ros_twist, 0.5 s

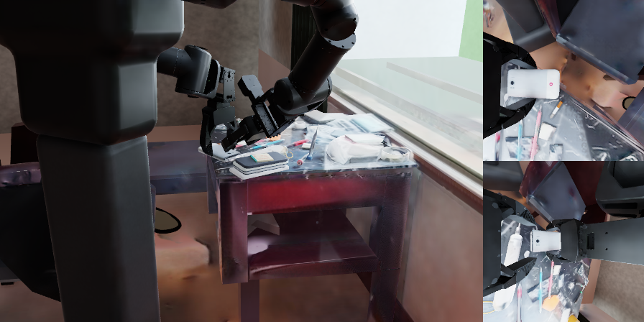R 482 -28 45, 28 72 -64, 93 -36 1, 77. L 507 37 6, 1 -1 -100, 93 -36 1, 71. Camera -676 -669 484, 83 44 -34, 47 -88 0

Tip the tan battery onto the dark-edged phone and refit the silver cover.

right_twist: {linear: {x: 0.000, y: 0.000, z: 0.000}, angular: {x: 0.00, y: 0.00, z: 0.00}}
right_gripper: {position: 0.077}
left_twist: {linear: {x: 0.003, y: 0.000, z: -0.001}, angular: {x: 0.00, y: 0.00, z: 0.00}}
left_gripper: {position: 0.059}
